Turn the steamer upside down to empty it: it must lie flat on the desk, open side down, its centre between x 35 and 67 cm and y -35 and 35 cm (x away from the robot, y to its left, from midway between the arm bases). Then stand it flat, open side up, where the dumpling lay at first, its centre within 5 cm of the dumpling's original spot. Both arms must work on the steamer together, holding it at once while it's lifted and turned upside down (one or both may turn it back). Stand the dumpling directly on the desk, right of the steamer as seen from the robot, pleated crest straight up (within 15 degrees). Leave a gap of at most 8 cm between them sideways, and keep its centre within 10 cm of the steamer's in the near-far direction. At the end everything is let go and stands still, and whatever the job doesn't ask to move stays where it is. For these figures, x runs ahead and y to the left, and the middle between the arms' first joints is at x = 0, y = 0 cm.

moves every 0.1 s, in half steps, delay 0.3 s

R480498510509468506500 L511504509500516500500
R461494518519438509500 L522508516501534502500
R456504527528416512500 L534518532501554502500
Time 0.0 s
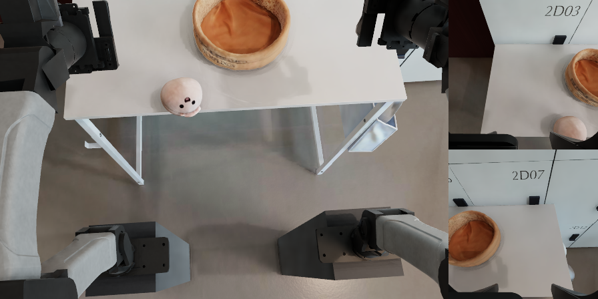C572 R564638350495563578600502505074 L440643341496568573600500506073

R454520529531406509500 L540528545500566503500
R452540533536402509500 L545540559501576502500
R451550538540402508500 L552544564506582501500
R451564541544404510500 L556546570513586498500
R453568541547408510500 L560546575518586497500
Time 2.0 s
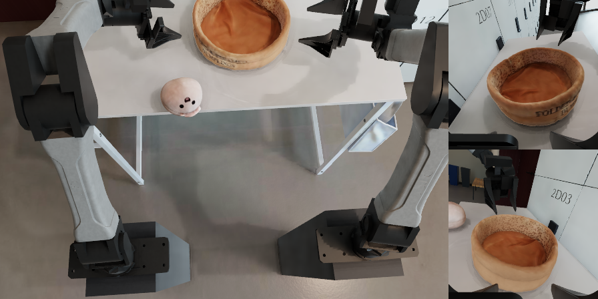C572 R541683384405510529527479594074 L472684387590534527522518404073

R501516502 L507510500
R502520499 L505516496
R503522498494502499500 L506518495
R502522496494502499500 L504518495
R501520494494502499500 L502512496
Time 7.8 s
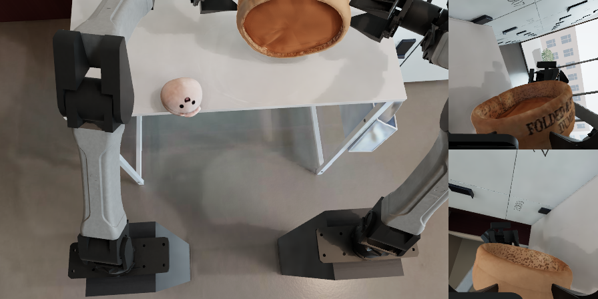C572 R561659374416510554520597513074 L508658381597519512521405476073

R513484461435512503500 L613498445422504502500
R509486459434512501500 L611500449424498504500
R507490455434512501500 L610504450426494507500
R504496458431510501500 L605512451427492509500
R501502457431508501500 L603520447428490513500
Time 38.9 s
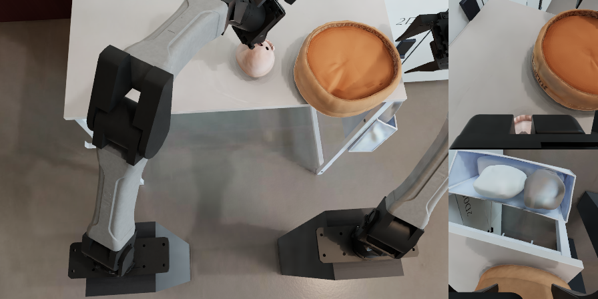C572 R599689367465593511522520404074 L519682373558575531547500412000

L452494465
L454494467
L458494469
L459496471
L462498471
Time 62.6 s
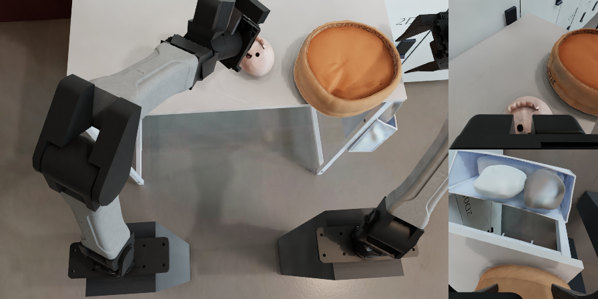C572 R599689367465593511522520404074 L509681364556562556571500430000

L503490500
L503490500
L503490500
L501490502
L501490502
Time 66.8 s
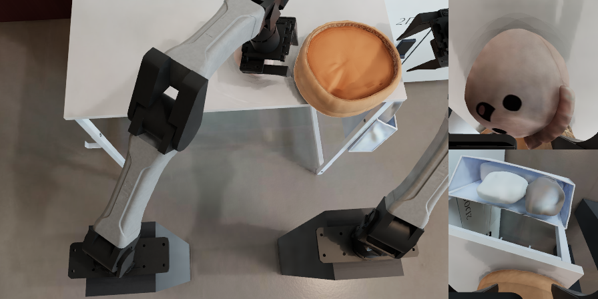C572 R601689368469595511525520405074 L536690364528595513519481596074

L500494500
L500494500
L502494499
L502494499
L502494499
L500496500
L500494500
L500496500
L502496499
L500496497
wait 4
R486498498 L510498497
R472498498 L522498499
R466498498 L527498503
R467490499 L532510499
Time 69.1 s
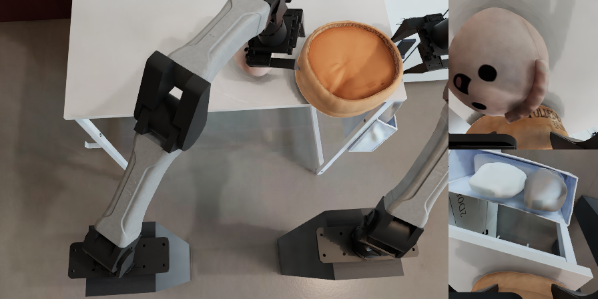C572 R596693368468595509527517405074 L540685367530594517518477596074

R497470502 L504530492
R497472502 L504524492
R496476501 L505520494
R494486499 L504518495
R496498498 L504514495
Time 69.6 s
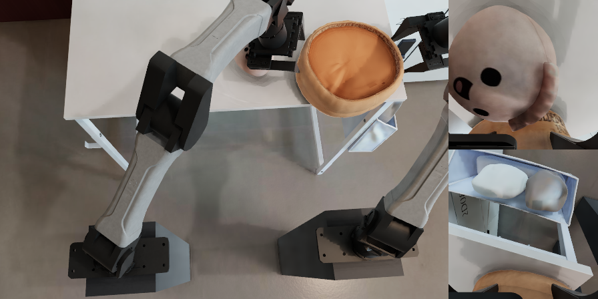C572 R596692368469595510526518405074 L540687366529594515518479596074

R495502496 L503506498
R496504498 L503504498
R496504501 L504500499
R496504501 L504498499
R497504500 L504498499
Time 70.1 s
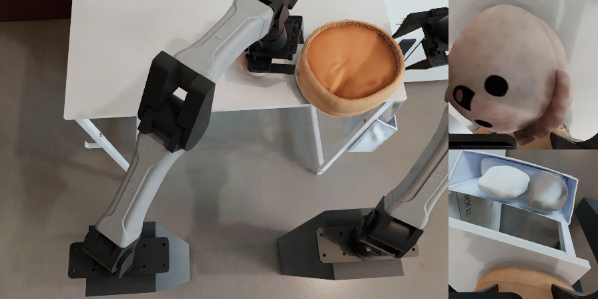C572 R596689368471595512526520405074 L540690365527595514517481597074

R496504501 L504498499
R496504501 L504496499
R497504500 L504496499
R497504500 L504496499
R497504500 L504496499
R497504500 L504496499
R497504500 L504496499
R497502500 L503494500
R497504500 L503494500
L503494500
R486500498499500506500 L516490498502504493500
R475496496497498510500 L529488499503506490500
R460490492495498516500 L545482497505508484500
R446484487493496520500 L561474495508510477500
R435480485492496526500 L571470493508512474500
R425476483490496530500 L582464490509514469500
R427476484490498530500 L582464490509514469500
R427476484490498530500 L582464490509514469500
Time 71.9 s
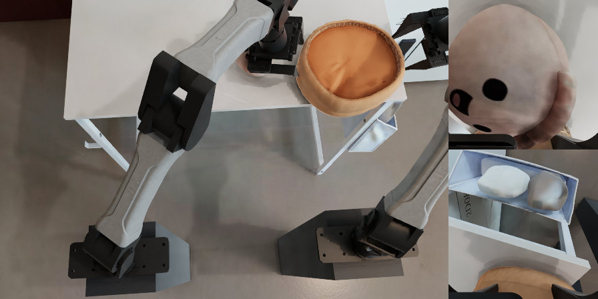C572 R596689368470595512527520406074 L540691365528595514518480596074

R427476484490498530500 L582464490508514470500
R427476484490498530500 L580464491508514470500
R427476484490498530500 L580464491508514470500
R428476483490498530500 L580464491508514470500
R428476483490498530500 L580464491508514470500
R427476484490498530500 L580464491508514470500
R427464479487498529500 L583446489508518460500
R427454474485498531500 L588428488506520451500
R427442474485498531500 L585416485506522444500
R426432477485498531500 L584404483505524442500
R426422480488496531500 L583382484506526434500
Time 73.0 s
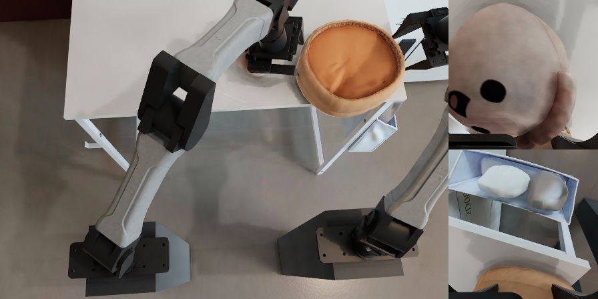C572 R596689368470595512527520406074 L540691365528595515518480596074

R427416484492496530500 L583360484509528427500
R427408491504496532500 L577336483517532418500
R427402499513496535500 L571310485528536413500
R425390505531494539500 L561296485542538412500
R425376510545492541500 L555286484555540413500
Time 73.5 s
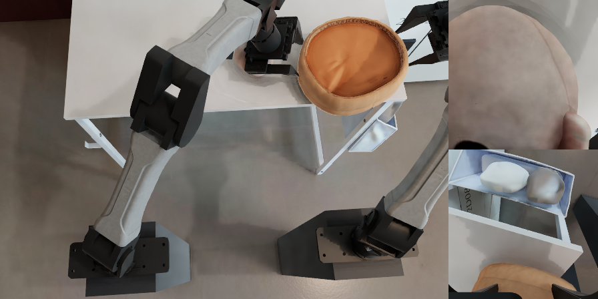C572 R595681367469595509527518405074 L541691365542590509518481596074

R422374505553490543500 L546290474566544417500
R419382504557488545500 L534300465568546423500
R412394502559486546500 L523318456571550431500
R408400500560484548500 L512336449571552438500
R403400496560480548500 L502350442569554445500
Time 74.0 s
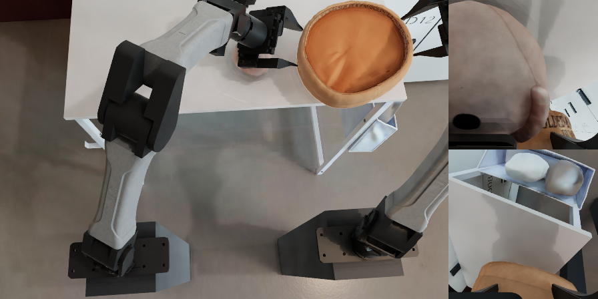C572 R592669367462589525528537412074 L538678366567572517517462591074

R401396493561478547500 L494362438568554451500
R397392491563474546500 L483374436567554459500
R393390486563472546500 L476390433566552465500
R388390482563468543500 L466406436564550473500
R384392476564464540500 L456424440562544480500
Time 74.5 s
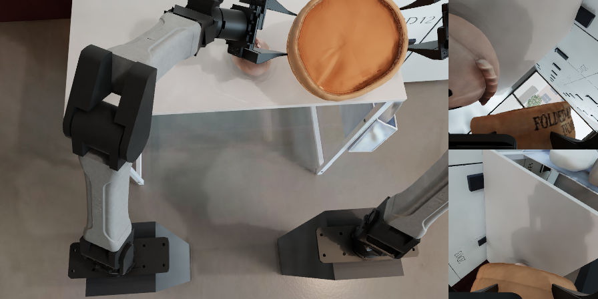C572 R585660366449572548528566431074 L531664364586546523518432571074

R378394472564460537500 L446438446561536488500
R376396466563458536500 L439450450560530494500
R377400461560456535500 L437458454559524499500
R377406453558452532500 L432464458556522502500
R378414448556448529500 L431468456555518504500
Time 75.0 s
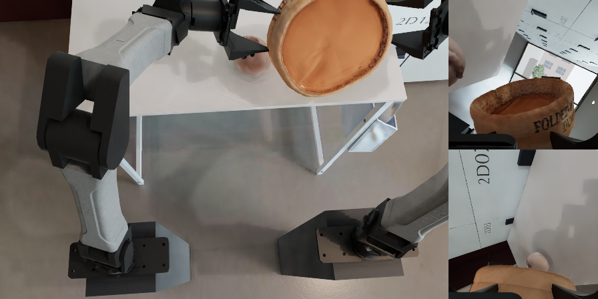C572 R573651364436546562528588463074 L520651357596526513519410539074

R379422442554444523500 L430468455554518506500
R382432440551442520500 L433468455555516507500
R384438436551440515500 L434464454555516507500
R388450435550438508500 L436464460557514508500
R390462434550438503500 L439464460560514508500
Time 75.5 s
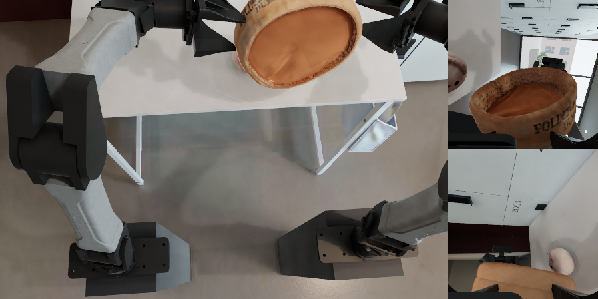C572 R558644362424522561525597497074 L505647352597521510520402508074

R392478437550438501500 L441472459562512507500
R395500441546440499500 L441480459563510508500
R396518442542442497500 L442490458563508508500
R396524445545446494500 L442490458565508507500
R398530448550450493500 L445494456565508507500
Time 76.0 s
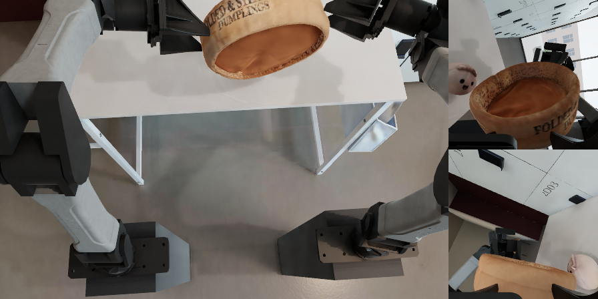C572 R542639358411505546522591534074 L490645348597520511523405476074

R397534451554456493500 L449498453564508506500
R401540453556460492500 L452504451562508507500
R404544456560466491500 L456506453562508507500
R406548459563468491500 L459506458563508508500
R410554462563470491500 L460508462563508511500
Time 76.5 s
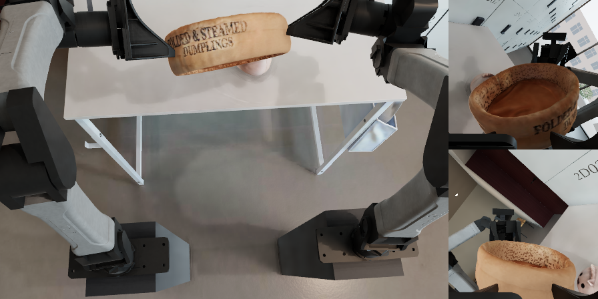C572 R526644354403500523514578561074 L474649345595523521531422445075

R414562464560474491500 L464512467562508514500
R417566464559476489500 L466518470560508518500
R422570465559478486500 L471522474560508521500
R428572466560478484500 L474526477559508524500
R435570465562478480500 L480530483560506525500
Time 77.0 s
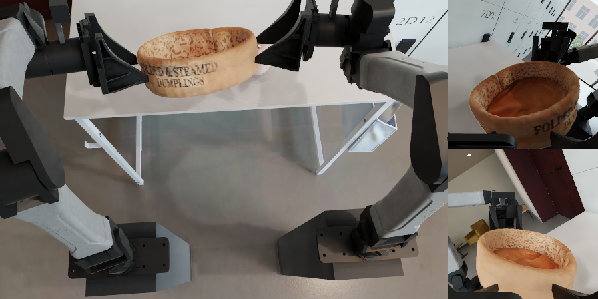C572 R512653349400501507507550586074 L460656341593523529537450422075

R442568468564478478500 L485532486560506525500
R450562472564480473500 L490534490559504524500
R455554479566482472500 L494534495559504519500
R460550479560484466500 L501540494552502514500
R463544483556486464500 L506542495547502510500
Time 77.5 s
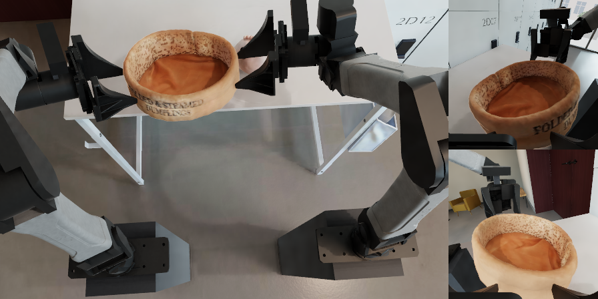C572 R503669346401515502504516599074 L451668337589525538542488410075

R465534483546488464500 L514538495535502504500
R464524484537488466500 L515532497527504500500
R462510488530488470500 L518522497518504494500
R457498489525488477500 L518522497510504490500
R447482492522484486500 L520518493503502488500
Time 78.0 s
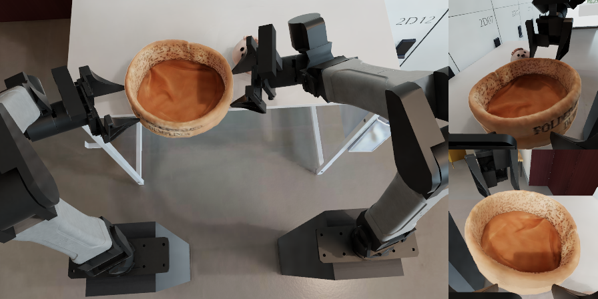C572 R501685344409541506504493600074 L450682334586526545542515411075

R441484486517482490500 L525516487497502485500
R444482484513482498500 L530504483495504484500
R447482482511480502500 L531494485493504483500
R447480479509478509500 L533492481490504483500
R449480478507478510500 L533492481490506483500
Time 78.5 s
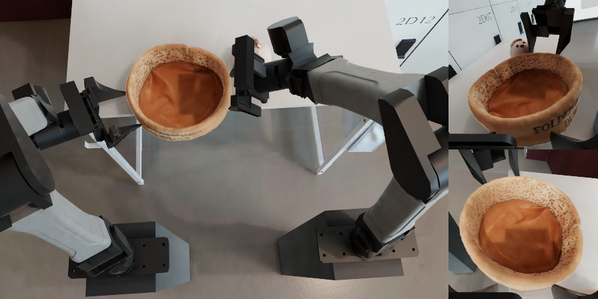C572 R500689344419557512503484599074 L448689335585525547542523412075

R448480476507478510500 L532494479490506483500
R448480476507478510500 L532494479488506484500
R448480476507478510500 L530492480489506485500
R447480474507478512500 L530492480488506487500
R447480474507476512500 L530492480488506487500
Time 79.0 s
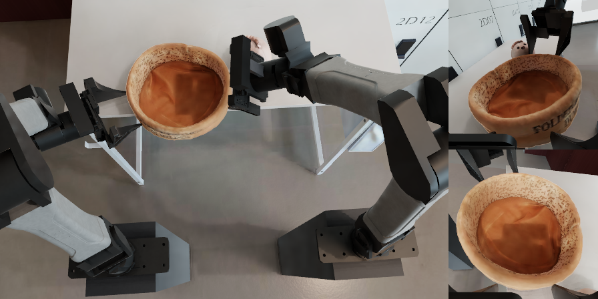C572 R500689345421559514504483598074 L449689335585523547543523412075

R467488485506484505500 L518496484490504493500
R485498493506490498500 L505498486490502497500
R500502497505494494500 L493500488491500501500
R516506501504498492500 L481500487490500503500
R525502497504498492500 L470498480480498497500
R533498491502500493500 L460496475472494493500
R540482493500504490500 L466470460461494494500
